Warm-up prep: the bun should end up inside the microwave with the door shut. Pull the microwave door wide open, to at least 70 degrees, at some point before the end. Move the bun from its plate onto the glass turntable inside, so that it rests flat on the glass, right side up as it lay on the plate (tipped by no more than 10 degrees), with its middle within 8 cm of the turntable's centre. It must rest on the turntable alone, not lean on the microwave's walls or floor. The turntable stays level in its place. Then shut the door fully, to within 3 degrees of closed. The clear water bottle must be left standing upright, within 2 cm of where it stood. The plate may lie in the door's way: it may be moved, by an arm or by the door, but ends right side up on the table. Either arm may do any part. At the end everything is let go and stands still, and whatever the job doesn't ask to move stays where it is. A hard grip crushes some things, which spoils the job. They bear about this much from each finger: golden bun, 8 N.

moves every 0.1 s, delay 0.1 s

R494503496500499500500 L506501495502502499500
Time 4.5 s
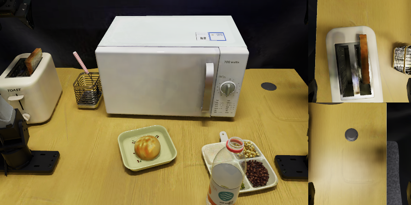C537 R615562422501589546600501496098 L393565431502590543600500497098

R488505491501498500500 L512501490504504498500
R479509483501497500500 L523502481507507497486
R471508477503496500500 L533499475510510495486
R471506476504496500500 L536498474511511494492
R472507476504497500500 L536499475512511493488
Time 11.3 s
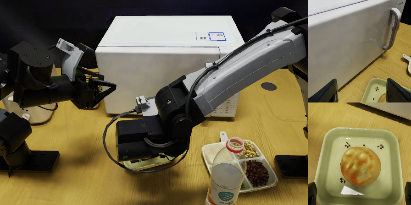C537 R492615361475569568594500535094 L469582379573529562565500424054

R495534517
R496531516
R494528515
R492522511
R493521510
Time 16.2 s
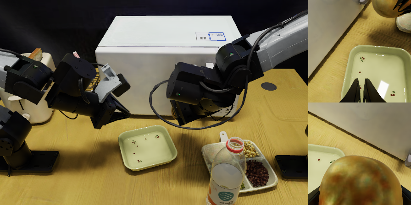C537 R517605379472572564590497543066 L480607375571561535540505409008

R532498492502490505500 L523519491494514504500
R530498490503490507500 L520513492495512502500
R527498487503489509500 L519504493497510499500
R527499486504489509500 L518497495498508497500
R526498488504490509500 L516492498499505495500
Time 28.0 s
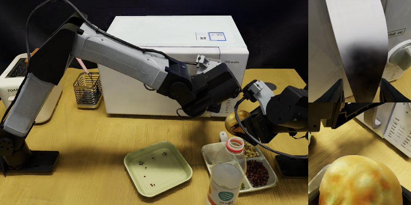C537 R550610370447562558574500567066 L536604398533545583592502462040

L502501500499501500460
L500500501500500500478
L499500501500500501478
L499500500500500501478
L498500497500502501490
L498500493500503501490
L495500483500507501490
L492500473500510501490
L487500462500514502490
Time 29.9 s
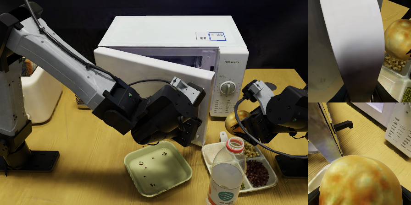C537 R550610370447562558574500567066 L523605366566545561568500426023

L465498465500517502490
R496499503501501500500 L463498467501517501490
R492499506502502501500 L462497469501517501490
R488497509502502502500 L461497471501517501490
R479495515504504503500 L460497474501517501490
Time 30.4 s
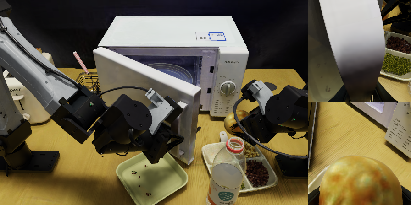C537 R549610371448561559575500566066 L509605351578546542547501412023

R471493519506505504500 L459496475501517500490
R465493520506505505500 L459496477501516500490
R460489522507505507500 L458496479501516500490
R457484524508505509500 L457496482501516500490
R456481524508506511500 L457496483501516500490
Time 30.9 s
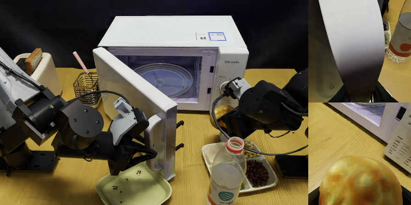C537 R541611379453558567580495560066 L495605342585547525528501404023

R455481526509507511500 L456495486501516500490
R457481528510508510500 L456495488501516499490
R459481529510508510500 L456495489501516499490
R461483529511509510500 L456495492501515498490
R465485527511509510500 L459495494501514498490
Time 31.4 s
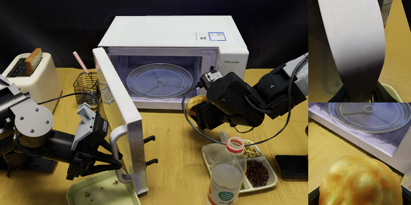C537 R525608388455549575585496553066 L477605335588548505505501400023

R469488525510509509500 L464495497501512498490
R479488520508507508500 L474494499501508498490
R483491518509508508500 L482494501501505498490
R487495516509508507500 L488494501501504498490
R488500515508508505500 L490494502500503497490
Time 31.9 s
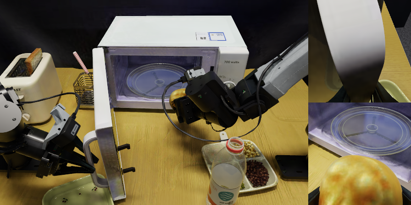C537 R514607394458539582589498546066 L465605332587548492490501400023

R491500514507508505500 L491494502500502497490
R493497513507507505500 L493494502500502497490
R495496511506506505500 L495494502500501497490
R497499510506506504500 L497494502500500496490
R497500510505506504500 L499494502500500496490
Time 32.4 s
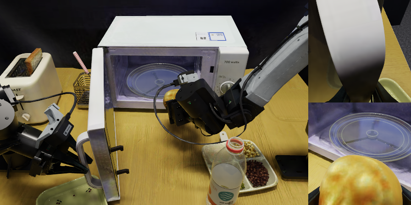C537 R511609397461532586591498541066 L462605332586549488486501401023

R497502510505506503500 L499494503500499496490
R499501509505505503500 L500494503500499496490
R501499508504504502500 L500494503500499496490
R502498507503504502500 L501494503500499496490
R503499506502503501500 L502494503500498497490
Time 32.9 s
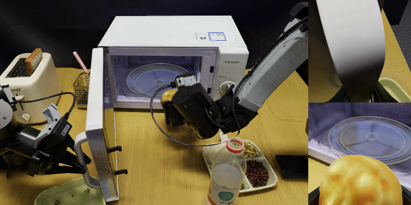C537 R509610398463528589592499538066 L461605332586549487485501401023

R503500506502503500500 L503494503500498497490
R503501505 L503494503500498497490
R503501504 L503494502500498497490
R502501502 L503494502500498497490
L503494502500498497490
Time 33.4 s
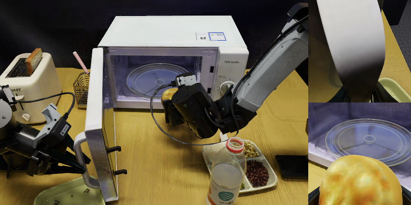C537 R509609400465526590593499536066 L461605332587548487485501401023

L503494502500498497490
L503494502500498497490
L503494502500498497490
L503494502500498498490
L502495502
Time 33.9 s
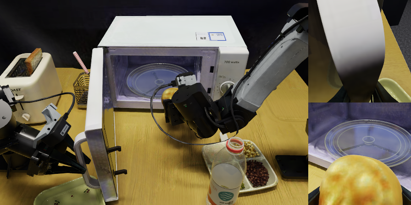C537 R509609400466526590593499536066 L461605332587548487485501401023

L502495502
R499501503501500500500 L501497501500499499490
R498500505502500501500 L500500500500500500490
R495499510505500502500
R493497512507499503500
R491496517508499504500
R490495520507499504500
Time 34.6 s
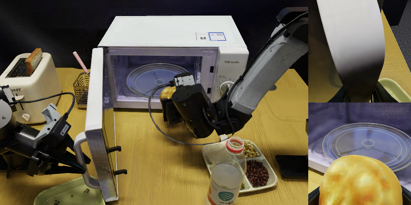C537 R508610403467522592594498535066 L461605332587548487485501401023

R487493525504498504500
R483492527502497504500
R478490528501495504500
R476492527501495504500
R477497525500494502500
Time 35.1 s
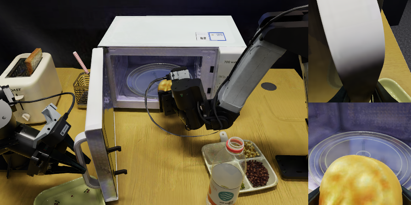C537 R506610415470517594595498531066 L461605332587548487485501401023

R478499524500494502500
R480501522500494501500
R480502520500494502500
R481502518499494502500
R481502517499494502500
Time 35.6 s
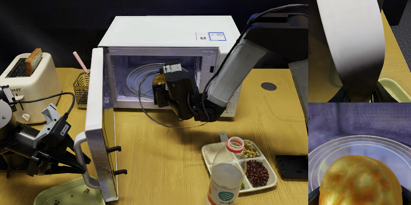C537 R502612426469517594595497532066 L461605332587548487485501401023

R482501515498495501500
R483503514497495500500
R485505509494495499500
R488508506492495498500
R490510502490496497500
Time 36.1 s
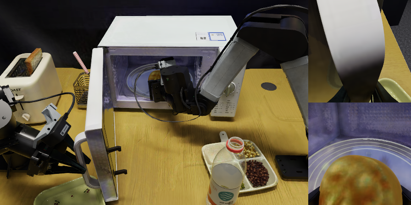C537 R498613433468519593595498533066 L461605332587548487485501401023

R492510500489496497500
R492507499489496498500
R493505498489496499500
R494502496490496500500
R495501495492496500500
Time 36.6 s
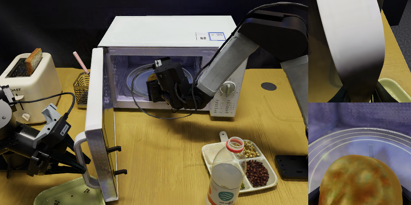C537 R498616435469529591594497533066 L461605332587548487485501401023

R495500495494496500533
R495499494495496500533
R495499494496496500519
R495498495496497500500
R496498496497497500500
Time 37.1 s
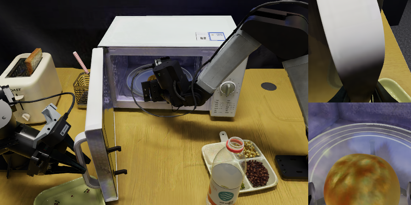C537 R497617434468534589594498534098 L461605332587548487485501401023

R497497498
R499497496
R501496494
R505496487
R508496481
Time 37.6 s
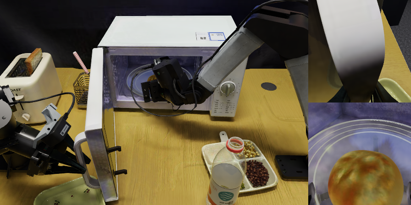C537 R497618433467537587593498536098 L461605332587548487485501401023

R510495474
R511494472502502502500
R514493471502503502500
R517493470503504503500
R519492466503505503500
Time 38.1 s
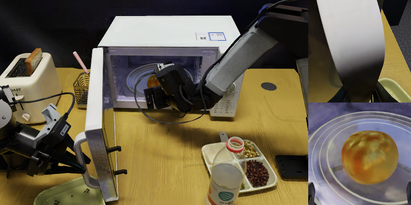C537 R499617422465538585592498539098 L461605332587548487485501401023

R520491465503505503500
R517491474503505503500
R517492478503505503500
R517494482503506502500
R517496481502505501500
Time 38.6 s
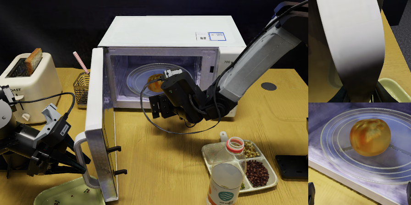C537 R503615410464537585592499540098 L461605332587548487485501401023

R515495483502505502500
R514496487503505502500
R513497491503505501500
R512498492503505501500
R511497493503505501500
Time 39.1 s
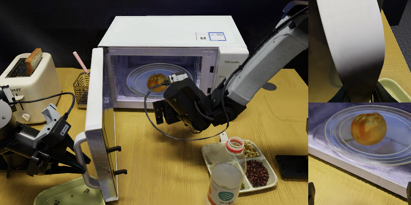C537 R506614403464537586592499539098 L461605332587548487485501401023

R511496493503504502500
R511496493503504502500
R511496494503504501500
R509496497503504501500
R508497499503504501500
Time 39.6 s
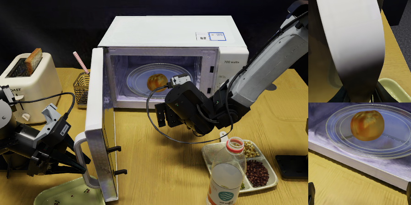C537 R508614400465537586592499538098 L461605332587548487485501401023

R507497501503504501500
R506497501503504502500
R506497501503503502500
R505497501503503502500
R504497501502503502500
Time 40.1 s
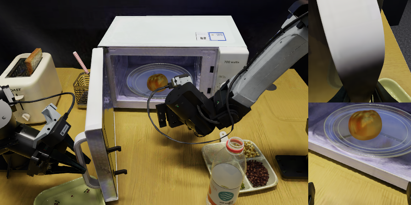C537 R509614400467537587593497537098 L461605332587548487485501401023

R502496501502502502500
R500496501
R500498500
hold
hold
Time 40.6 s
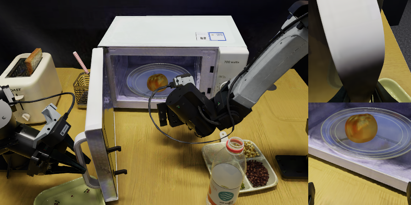C537 R510613400468534588594499535098 L461605332587548487485501401023

hold
hold
R503499496498498499500
R507498492496496498500
R516496482492491495500 L508500501500497499490
R523497474488486493500 L515500501500493498490
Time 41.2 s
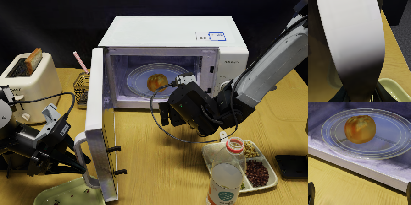C537 R512611398466535587593500537098 L461605332587548487485501401023

R525500471487484491500 L529499504500488498490
R524505471486484489500 L540497506499485498490
R522510472487485488500 L544495508498484498490
R525514472487485487496 L544495511498484499490
R529514473488486487500 L542498513499484500490
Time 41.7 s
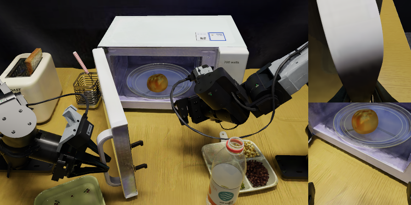C537 R520605389454546576586502551097 L474605334588547502502502400023

R530512474489486488500 L542498514499484500490
R533513476492486490500 L542499517499484500490
R537515478494486491500 L540499519499484500490
R539516480496486491500 L539499520499484500490
R539513482499487492500 L539499522499484500490
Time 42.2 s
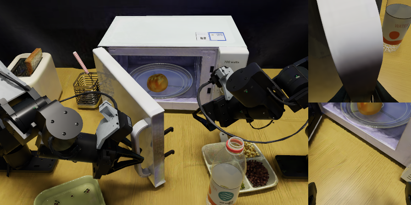C537 R532605381445554564578504563094 L491605340586546522524502403023

R540513483500487493500 L538499525499484500490
R541514485502487494500 L537499525499484500490
R534514489502490493500 L535499528499484501490
R526514492502492492500 L534499530499484501490
R520514494502494490500 L533500530499484501490
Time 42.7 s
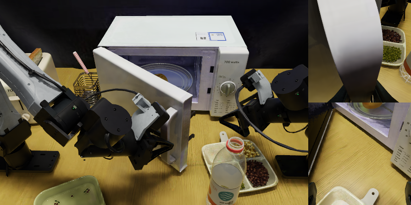C537 R546604375434550556568508573094 L507605350579545541545502411023

R515515496502495490500 L531500532499484501490
R510511498502497492500 L530500534499484501490
R506510500502498493500 L527500534499484502490
R504508500501498494500 L525500536498484502490
R503506500501499495500 L524500537498484502490
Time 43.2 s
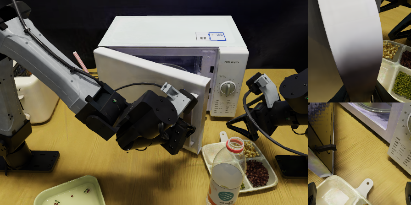C537 R549606374434552554566504575094 L521605363569544558564502423023

R502505499501499495500 L522500536498484502490
R501505499501499496500 L520500538498484502490
R501503499500499497500 L519500539498484502490
L513501530498488502490
L511501529498488502490
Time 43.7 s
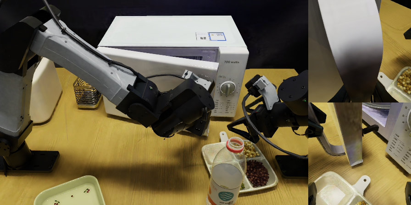C537 R550608374436554555565500576094 L530605379554544572580501440023

L510501528497489502490
R498498499 L509501529497488502490
R498498499 L507501527497489502490
R499498500 L505501520497492502490
R499498500 L503502516497493502490
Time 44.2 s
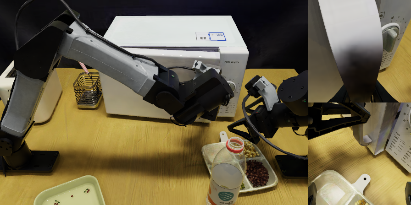C537 R550608373436555554565500576094 L535605393540543581589501455023

R499498500 L502501512497495502490
R499497500 L501502510497496502490
R499497500 L500502507497497502490
R499497500 L500502506497497502490
R499497500 L500502505497497502490
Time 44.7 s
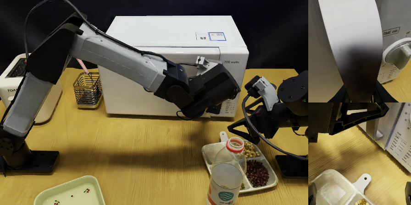C537 R550608373436555553564500577094 L537605398535543583592501460023

R499498500 L500502505497498502490
L500502505497498502528
L500502504498499501528
L500503504497499501524
L496522499493502506500
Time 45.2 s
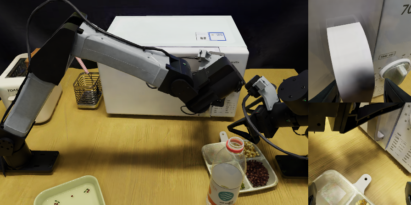C537 R550608373436555553564500577094 L538597400533537587594498465049

L494529497491503508500
L494529497491503508500
L492525491491503508500
L491521484492504508500
L490514477493504507500
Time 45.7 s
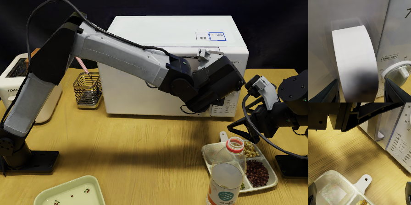C537 R550608373436555553564501577094 L537599400532539586594499465049

L491509472494505505500
L491505471494505504500
L492501471495505503500
L492497476495504503500
L492495480496504502500
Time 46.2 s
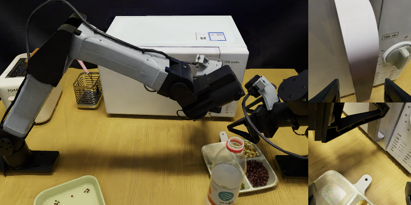C537 R550608373436555553564501577094 L535601394531542585593502465049

L492494482496503502500
L493493482496504502500
L492493481496504502500
L493492481497504501500
L494493483497503501500
